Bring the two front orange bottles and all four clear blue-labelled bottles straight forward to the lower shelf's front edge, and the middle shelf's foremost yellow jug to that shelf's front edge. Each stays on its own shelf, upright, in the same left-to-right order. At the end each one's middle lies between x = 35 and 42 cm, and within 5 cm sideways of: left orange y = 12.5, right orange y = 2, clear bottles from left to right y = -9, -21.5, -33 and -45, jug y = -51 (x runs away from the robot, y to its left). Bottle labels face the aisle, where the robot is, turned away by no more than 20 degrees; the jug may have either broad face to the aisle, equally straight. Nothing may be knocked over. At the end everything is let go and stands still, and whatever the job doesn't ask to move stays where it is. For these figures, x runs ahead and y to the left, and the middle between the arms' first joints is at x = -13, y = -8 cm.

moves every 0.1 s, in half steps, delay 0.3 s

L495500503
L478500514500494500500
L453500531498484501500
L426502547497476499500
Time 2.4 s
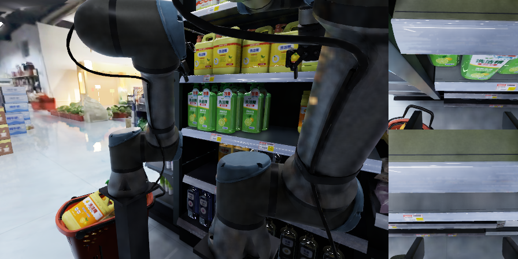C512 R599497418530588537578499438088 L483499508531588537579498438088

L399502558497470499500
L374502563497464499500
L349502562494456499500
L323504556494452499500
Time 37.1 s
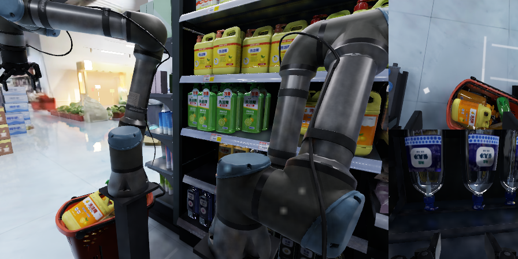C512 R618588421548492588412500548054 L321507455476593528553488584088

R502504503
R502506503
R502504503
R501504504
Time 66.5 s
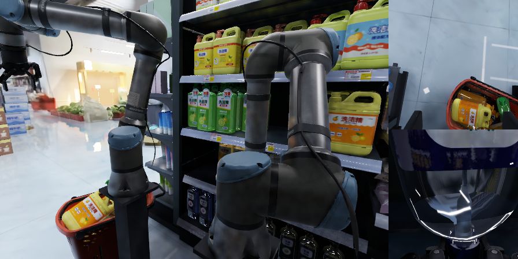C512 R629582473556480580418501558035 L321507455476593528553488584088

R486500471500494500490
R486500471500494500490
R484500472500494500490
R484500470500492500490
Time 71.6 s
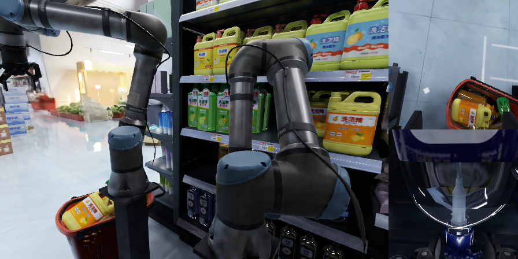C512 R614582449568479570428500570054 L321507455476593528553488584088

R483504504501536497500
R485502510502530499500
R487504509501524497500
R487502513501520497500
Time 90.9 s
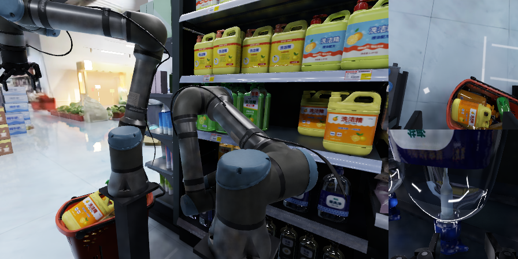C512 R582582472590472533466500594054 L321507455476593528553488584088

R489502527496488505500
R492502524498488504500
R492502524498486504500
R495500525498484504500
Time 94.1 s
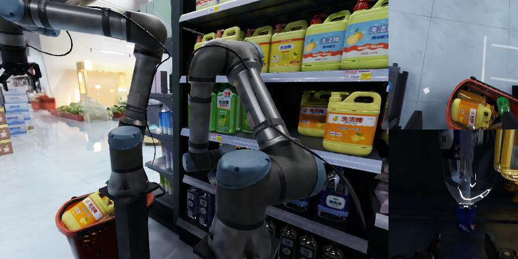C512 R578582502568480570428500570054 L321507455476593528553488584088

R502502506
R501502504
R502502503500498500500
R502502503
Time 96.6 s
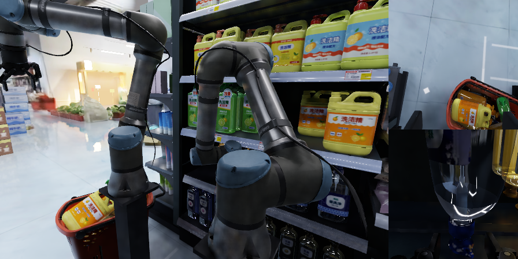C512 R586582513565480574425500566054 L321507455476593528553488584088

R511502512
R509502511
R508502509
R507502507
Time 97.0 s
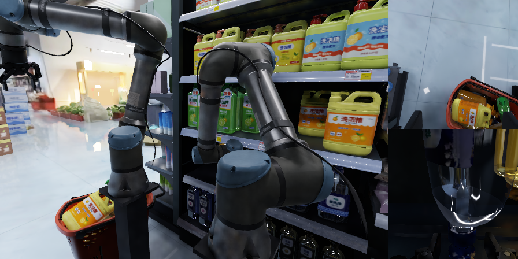C512 R588582515565480574425500566054 L321507455476593528553488584088

R506502508
R504502507
R504504507
R504504507
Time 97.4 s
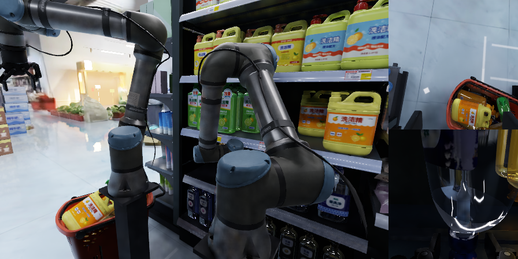C512 R589582516565480574425500566054 L321507455476593528553488584088

R504502507
R503502505
R505502504
R503502505
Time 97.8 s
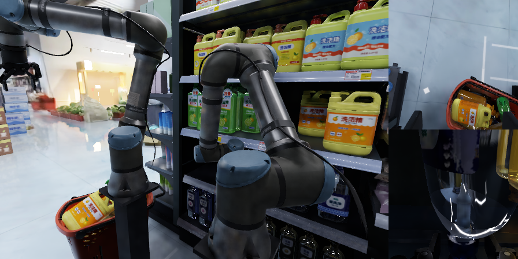C512 R590582518565480574425500566054 L321507455476593528553488584088

R503502505
R502502503
R501502502500500500460
R500502500500500500460
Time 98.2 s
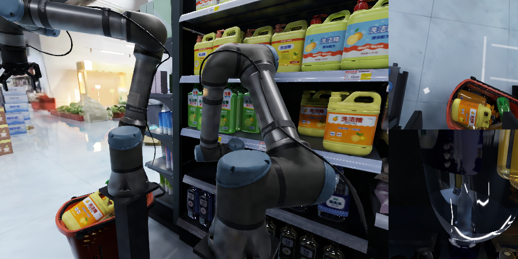C512 R591582518565480574425500566054 L321507455476593528553488584088

R498502501500500500460
R498502501500500500463
R500502500500500500466
R500502500500500500466
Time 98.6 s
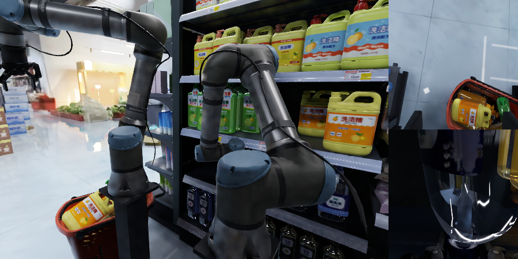C512 R591582518565479573425500566034 L321507455476593528553488584088

R500502500499500498466
hold
hold
hold
hold
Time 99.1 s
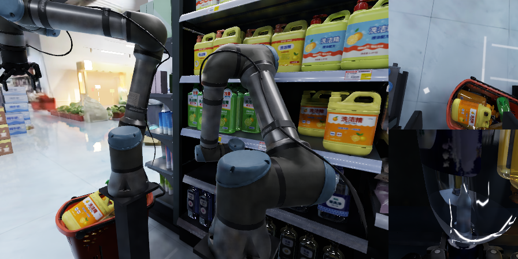C512 R591582519565479574425500566034 L321507455476593528553488584088

R500498500
R500492500
R500492500
R500492500
R500494500
R500494500
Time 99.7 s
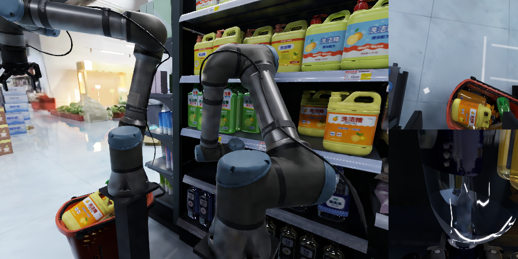C512 R591582518565480574425501566034 L321507455476593528553488584088

R500496500
hold
hold
hold
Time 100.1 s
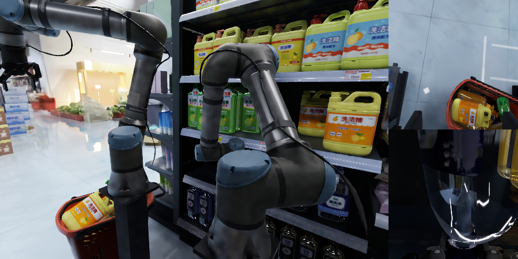C512 R591581518565479574425501566034 L321507455476593528553488584088

R493500490500510500490
R487500480500520500490
R479502473500526500490
R484504479500520500490
R484506479497518499490
R483506478497520499490
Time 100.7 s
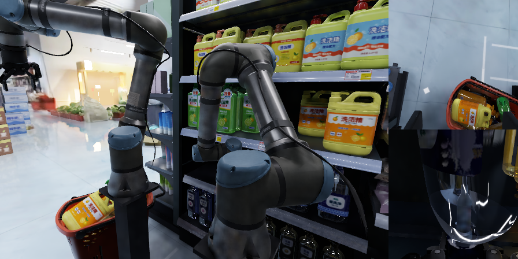C512 R589580515572479566432500573034 L321507455476593528553488584088

R479506476498524501490
R482506476500522500490
R483504478500522500490
R484504479499518498490
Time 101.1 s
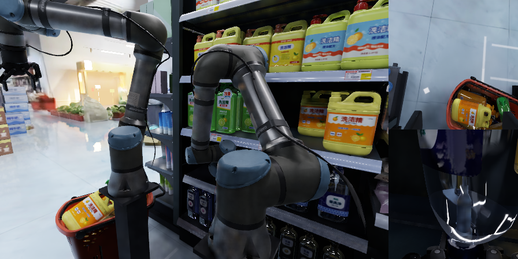C512 R586581511581479555444500583034 L321507455476593528553488584088

R483506482497518499490
R487506484497514499490
R488506486497514499490
R488502489500512500490
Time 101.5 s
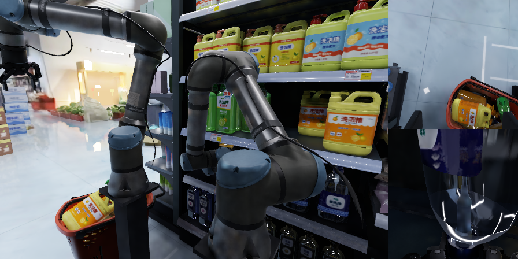C512 R584581507587479545454500589034 L321507455476593528553488584088

R488504489500512500490
R488504489500510500490
R488504489499510498490
R487502487499512498490
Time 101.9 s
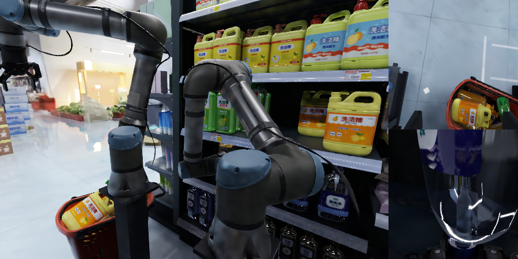C512 R582581505590479537462500592034 L321507455476593528553488584088

R487502487499514498490
R486502486497514499490
R486504486497514499490
R485504481499516498490
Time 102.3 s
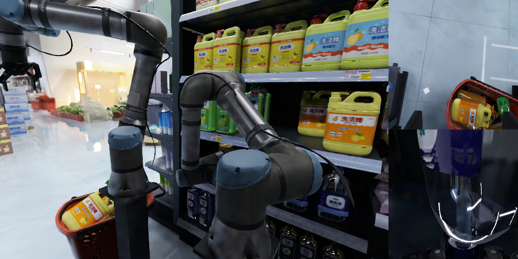C512 R580581502593479529470500595034 L321507455476593528553488584088

R484504479500520500490
R480502477500522500490
R480502477497522499490
R481502479499520498490
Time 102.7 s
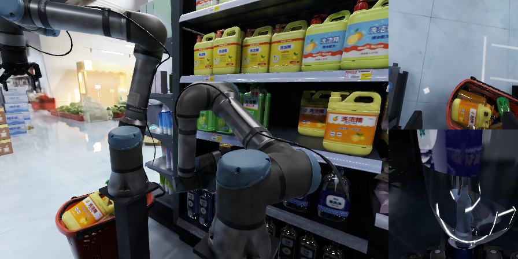C512 R578581498596480519481500598034 L321507455476593528553488584088

R485504481499518498490
R484504484499516498490
R486504483497516499490
R486502486498514501490
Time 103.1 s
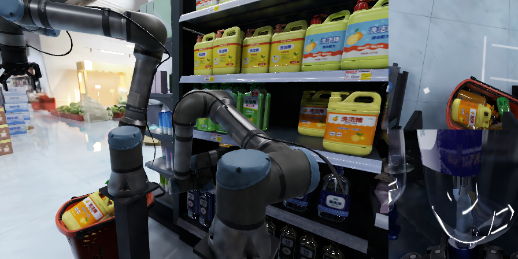C512 R575581495598479506494500600034 L321507455476593528553488584088

R487502487500514500490
R488502489499512498490
R492504491499508498490
R493504493497506499490
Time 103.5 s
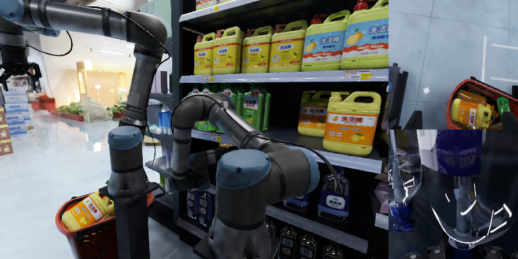C512 R573581492598480497503500600034 L321507455476593528553488584088

R491504494499506498490
R490504492499508498490
R493504493499508498490
R494504494498506501490
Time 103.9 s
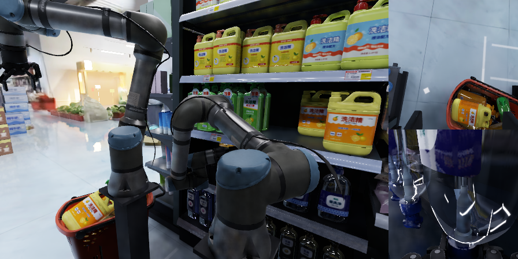C512 R572581490598479493507501600034 L321507455476593528553488584088

R494504494498506501490
R494504494
R492504496499504498490
R493504497499504498490
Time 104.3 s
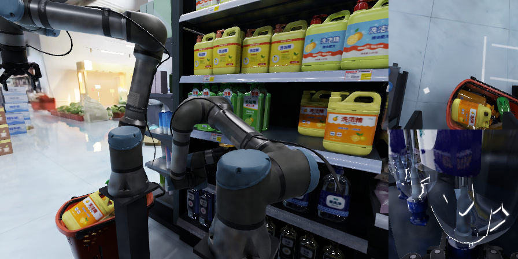C512 R571581489597480489512500599034 L321507455476593528553488584088

R493504497
R495504496497504499490
R495504496497504499490
R495504496499506498490
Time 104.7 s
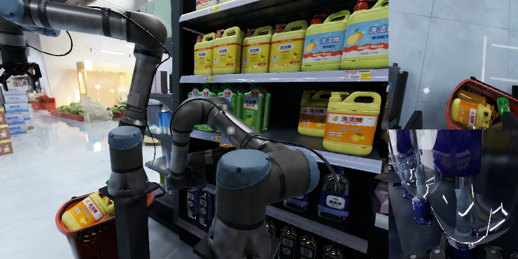C512 R570582488597480486514500599034 L321507455476593528553488584088

R495502496
R495502496499504498490
R495504496498504501490
R495504496
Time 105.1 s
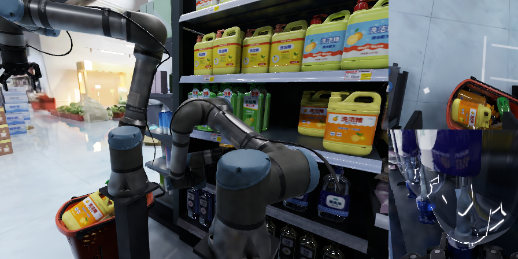C512 R569582487596479483517500598034 L321507455476593528553488584088

R496504498499504498490
hold
hold
hold
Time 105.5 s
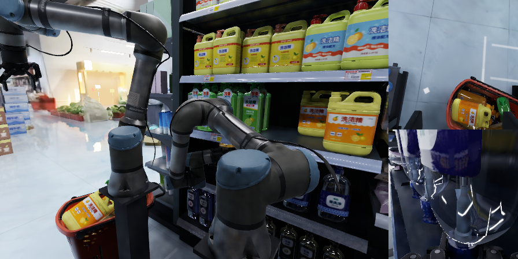C512 R569582486596479481520500598034 L321507455476593528553488584088

hold
R501502502498500501520
R500500500500500500520
R490500507500504500518
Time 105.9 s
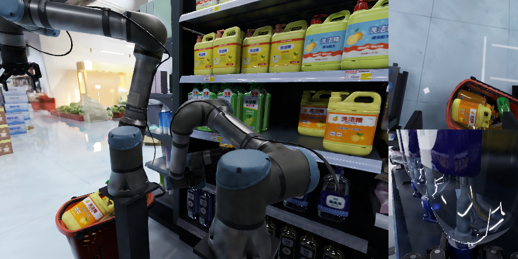C512 R569582487596479481520500598034 L321507455476593528553488584088

R479498512501508497513
R472500516499512498500
R476500518499508498500
R478502524
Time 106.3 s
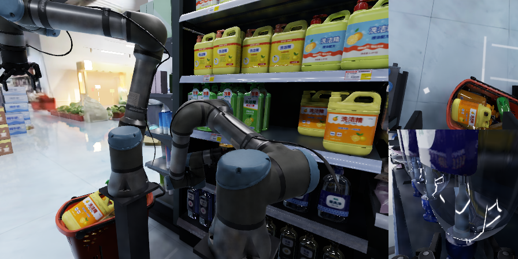C512 R567582488595479478522501597052 L321507455476593528553488584088

R483502521
R485502524501494497500
R489502527499490496500
R491504533501486497500
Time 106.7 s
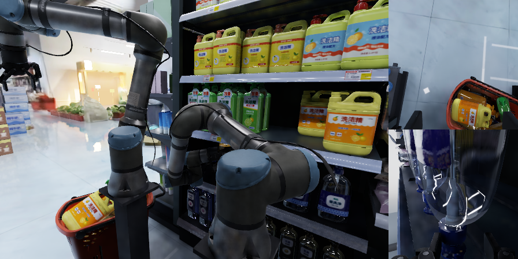C512 R563582492594478475526501597052 L321507455476593528553488584088

R497504531499482498500
R499504532499478498500
R501502533501476497500
R500500529501482497500
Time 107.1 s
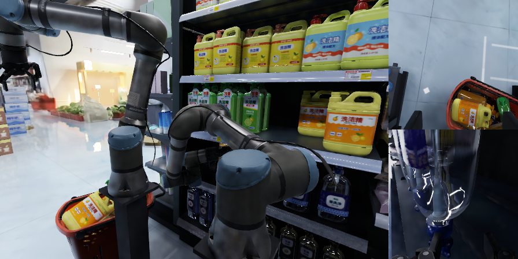C512 R562583496595476482519500598052 L321507455476593528553488584088

R501500531501480497500
R501502531499476498500
R502502535502472499500
R501500523502480499500
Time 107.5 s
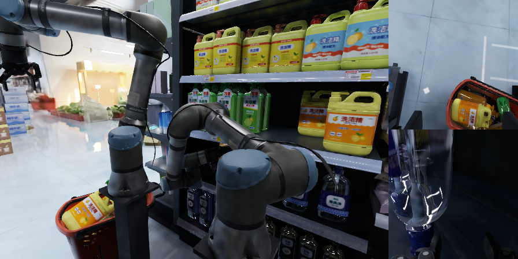C512 R563583503597474497504501600052 L321507455476593528553488584088

R502500525502480499500
R502500528501478497500
R501500531501476497500
R503500529501478497500
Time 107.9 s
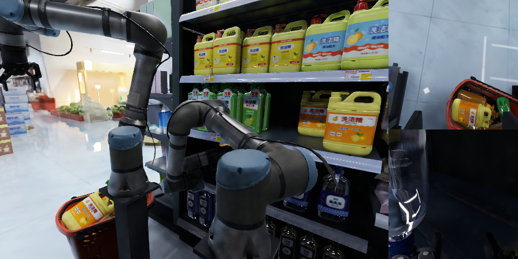C512 R563584508596473511489501599052 L321507455476593528553488584088

R503500529502476499500
R504502531502476499500
R504500528502478499500
R505500526501480497500
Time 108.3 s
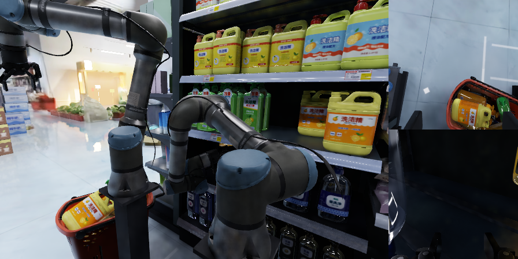C512 R564585513592471525474501597052 L321507455476593528553488584088

R505500526502480499500
R503500527502480499500
R503500527502480499500
R503500527503480498500
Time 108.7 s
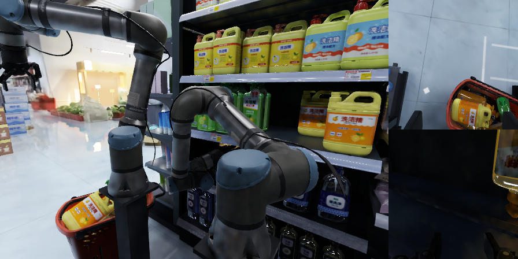C512 R565585518588470537461501592052 L321507455476593528553488584088

R503500527503480498500
R504498528503480498500
R504498528502480496500
R504498524502484499500
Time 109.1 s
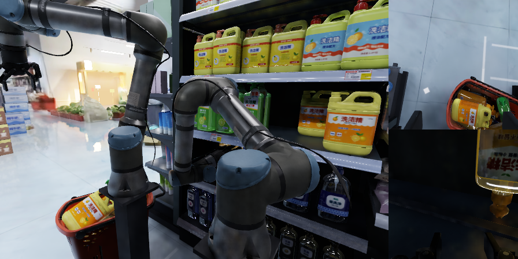C512 R565586523583468546451500587052 L321507455476593528553488584088

R503500522502486499500
R502498521502486499500
R502498521502486499500
R501496519502488499500
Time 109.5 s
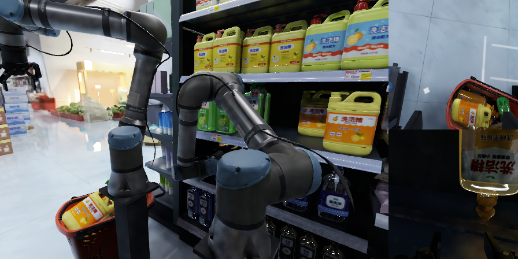C512 R566586527577467555442501581052 L321507455476593528553488584088

R502498518502490499500
R502498513502492499500
R502500513502492499500
R501498512502494499500
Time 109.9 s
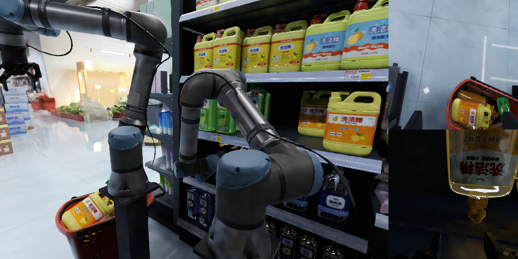C512 R566586531572466561436501576052 L321507455476593528553488584088

R502498513503494501500
R502500511500494500500
R502500511500494500500
R501498509500494500500
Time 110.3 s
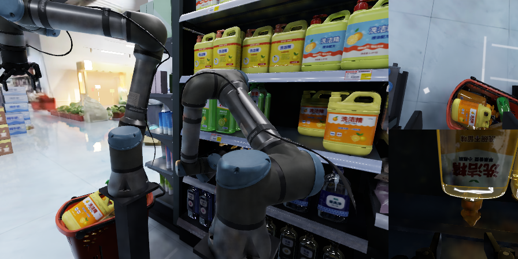C512 R566586533569465563432501574052 L321507455476593528553488584088

R500498507
R500496507501494502500
R500496507
R500498507502496499500
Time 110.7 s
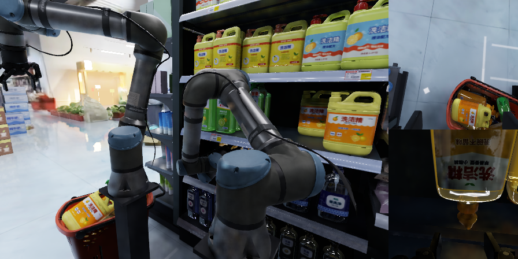C512 R566587535567465566430501571052 L321507455476593528553488584088

R502498506502496499500
R502500506
R502500506
R500498507500498500500
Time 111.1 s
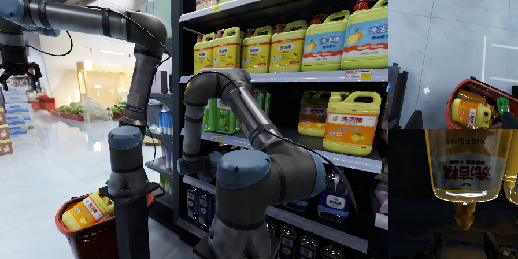C512 R566586536565464568428500569052 L321507455476593528553488584088

R500500507500496500500
R500500507
R502498506500496500500
R502498506
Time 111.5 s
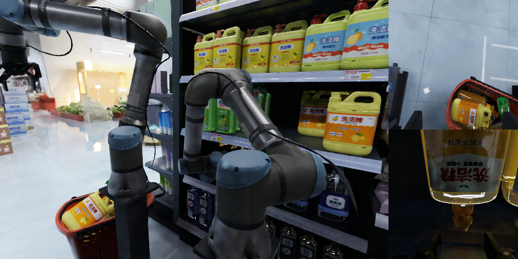C512 R567587537563465569426501568052 L321507455476593528553488584088

R501498504500496500500
hold
R498496501
hold
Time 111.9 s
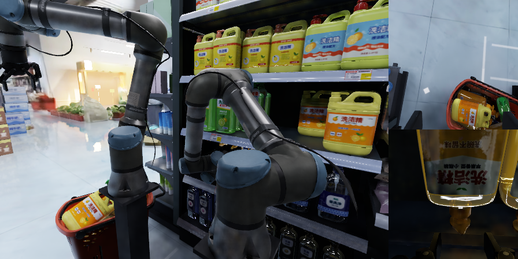C512 R567587538562465570425501566052 L321507455476593528553488584088

hold
hold
hold
hold
